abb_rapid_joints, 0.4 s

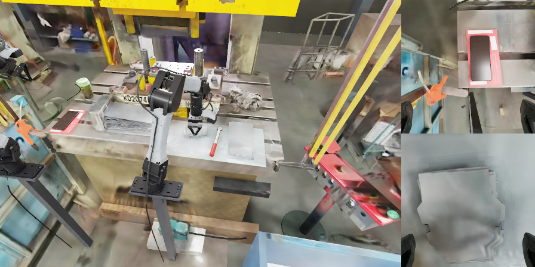R joints -17 114 84 -61 0 70, 351 -420 50, -1 1 -100, -100 -5 1, 98. L joints 13 78 98 -85 6 12, 274 354 300, 43 -1 -90, -1 -100 1, 98. Camera -450 -548 770, 72 9 -69, 14 -99 1
T_ROB_R: MoveAbsJ [-17.3,114.2,84.0,-60.5,-0.1,69.6], vmax, fine, tool0;
T_ROB_R: g_MoveTo 97.8;
T_ROB_L: MoveAbsJ [12.7,78.0,97.9,-84.9,5.9,11.7], vmax, fine, tool0;
T_ROB_L: g_MoveTo 98.2;

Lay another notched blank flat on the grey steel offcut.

T_ROB_R: MoveAbsJ [-17.3,115.4,83.8,-58.5,-0.4,63.1], vmax, fine, tool0;
T_ROB_R: g_MoveTo 98.2;
